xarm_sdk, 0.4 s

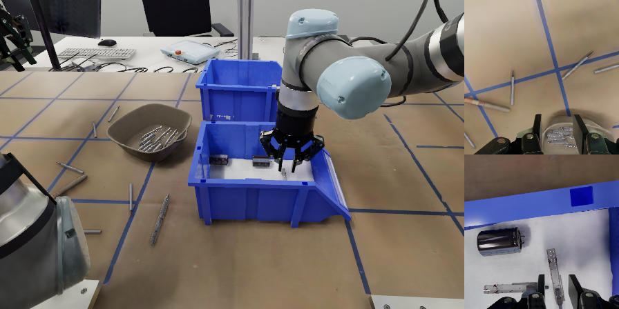R 377 -115 77, 1 0 -100, -11 -99 0, 27. L 530 522 254, 0 -23 -97, 97 -26 6, 34. Camera -68 -18 508, 74 5 -67, 5 -100 -2
right.set_servo_cartesian([376.8, -114.9, 77.0, -179.8, -0.4, -6.4])
right.set_gripper_position(259)
left.set_servo_cartesian([530.2, 522.1, 254.1, 176.7, 12.7, 74.4])
left.set_gripper_position(327)

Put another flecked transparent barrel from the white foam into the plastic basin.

right.set_servo_cartesian([377.1, -115.6, 46.0, -179.9, -0.3, -6.4])
right.set_gripper_position(265)
left.set_servo_cartesian([530.2, 522.1, 254.1, 176.7, 12.8, 74.4])
left.set_gripper_position(325)
